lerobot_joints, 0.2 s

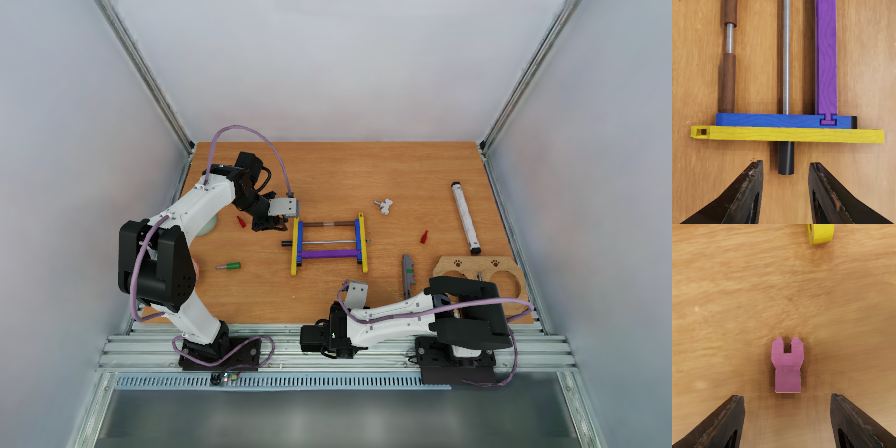R joints 89 104 56 -49 38 101, 109 -37 41, 61 -10 -79, -17 -98 -1, 46. L joints -13 99 76 -58 28 73, 320 151 133, 3 -48 -87, -100 -3 -1, 26. Camera -107 4 858, 51 0 -86, 0 -100 0
{"right_j1.pos": 89.2, "right_j2.pos": 103.8, "right_j3.pos": 56.3, "right_j4.pos": -48.9, "right_j5.pos": 37.9, "right_j6.pos": 101.0, "right_grip.pos": 49, "left_j1.pos": -12.7, "left_j2.pos": 99.0, "left_j3.pos": 76.3, "left_j4.pos": -58.4, "left_j5.pos": 27.8, "left_j6.pos": 73.2, "left_grip.pos": 29}

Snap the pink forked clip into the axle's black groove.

{"right_j1.pos": 87.1, "right_j2.pos": 105.3, "right_j3.pos": 54.2, "right_j4.pos": -44.0, "right_j5.pos": 37.9, "right_j6.pos": 98.4, "right_grip.pos": 50, "left_j1.pos": -12.7, "left_j2.pos": 99.0, "left_j3.pos": 76.3, "left_j4.pos": -58.4, "left_j5.pos": 27.8, "left_j6.pos": 73.2, "left_grip.pos": 28}
